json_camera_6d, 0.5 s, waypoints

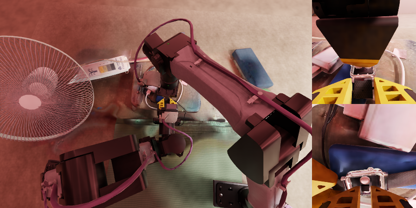R 47 -50 536, 4 27 96, 19 -95 26, 7. L 44 -9 538, 4 -94 35, 100 3 -2, 20. Camera 544, -3 -26 -96
{"right": {"position": [0.047, -0.050, 0.536], "rotation": [-0.980, -0.175, 0.091, 0.193, -0.946, 0.261], "gripper": 0.007}, "left": {"position": [0.044, -0.009, 0.538], "rotation": [-0.010, -0.349, -0.937, 0.999, 0.032, -0.023], "gripper": 0.020}}

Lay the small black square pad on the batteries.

{"right": {"position": [0.047, -0.050, 0.538], "rotation": [-0.980, -0.173, 0.099, 0.193, -0.944, 0.266], "gripper": 0.003}, "left": {"position": [0.044, -0.009, 0.538], "rotation": [-0.009, -0.350, -0.937, 0.999, 0.033, -0.021], "gripper": 0.015}}
